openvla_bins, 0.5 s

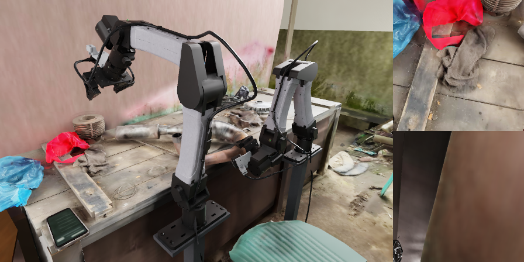R 179 84 1082, -56 -4 83, -40 -86 -31, 76. L -290 -120 811, -54 51 67, 61 -32 73, 94. Camera 519, 0 -92 -38

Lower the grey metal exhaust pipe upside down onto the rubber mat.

127 126 129 127 129 130 97 118 103 178 172 113 137 255
